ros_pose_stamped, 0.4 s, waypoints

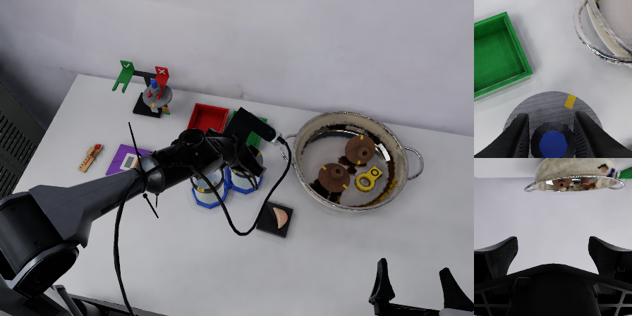R 192 -286 185, 98 6 -18, -6 100 2, 100. L 395 43 141, 55 -29 -79, -48 -88 -1, 26. Camera 22 -10 796, 47 10 -88, 20 -98 0
right_pose: {position: {x: 0.1917, y: -0.2861, z: 0.1853}, orientation: {x: -0.014, y: 0.767, z: 0.028, w: 0.641}}
right_gripper: {position: 0.0998}
left_pose: {position: {x: 0.3947, y: 0.0426, z: 0.1411}, orientation: {x: 0.915, y: -0.237, z: 0.318, w: 0.075}}
left_gripper: {position: 0.0264}

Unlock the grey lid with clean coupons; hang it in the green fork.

right_pose: {position: {x: 0.1918, y: -0.2861, z: 0.1855}, orientation: {x: -0.014, y: 0.767, z: 0.027, w: 0.641}}
left_pose: {position: {x: 0.3946, y: 0.0430, z: 0.1411}, orientation: {x: 0.936, y: -0.139, z: 0.321, w: 0.043}}
left_gripper: {position: 0.0243}
